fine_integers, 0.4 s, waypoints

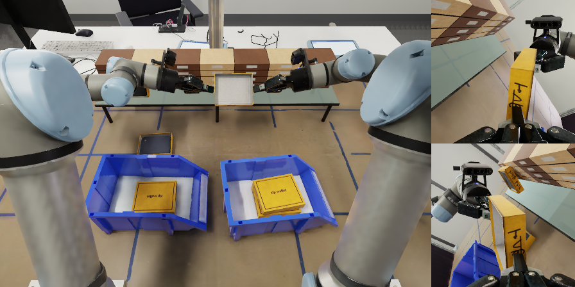R 658 -140 226, -1 97 -26, 57 -21 -80, 0. L 656 17 226, 0 -97 -26, -55 -22 81, 0. Camera 0 0 759, 62 0 -78, 0 -100 0
65758,-14003,22630,-17711,-5523,-4152,0,65601,1697,22618,17762,-5273,4067,0

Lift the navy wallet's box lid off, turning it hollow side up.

63946,-13843,18734,-18747,-33,95,2,63896,1713,18651,18783,74,-36,1
